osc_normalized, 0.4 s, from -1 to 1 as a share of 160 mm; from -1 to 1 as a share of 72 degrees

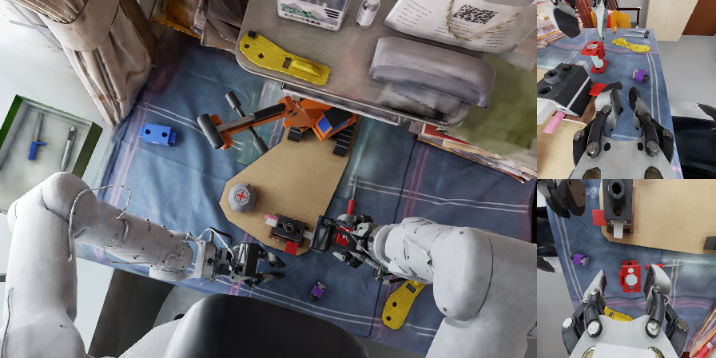R 308 -132 106, 1 43 -90, 100 -1 1, 67. L 206 -23 59, 15 -97 -18, -99 -15 0, 11. Camera 218 8 1192, 16 4 -99, 27 -96 0

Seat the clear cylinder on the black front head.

[0.022, -0.092, -0.014, -0.010, 0.000, 0.016, -0.16, 0.000, 0.000, 0.000, 0.000, 0.000, 0.000, 0.83]
